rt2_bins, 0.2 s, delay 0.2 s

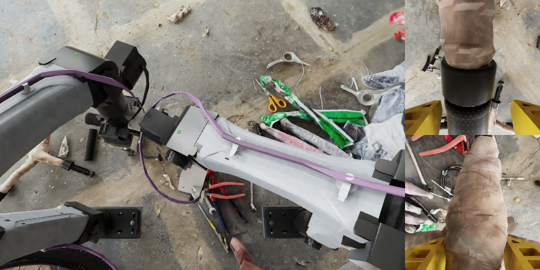R 171 -5 273, 8 -10 -99, 24 97 -8, 43. L 237 190 290, -6 10 -99, -99 12 7, 54. Camera 84 0 799, 26 0 -97, 0 -100 0

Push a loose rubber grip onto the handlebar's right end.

0 128 128 128 128 128 128 255 127 127 128 127 128 128 106
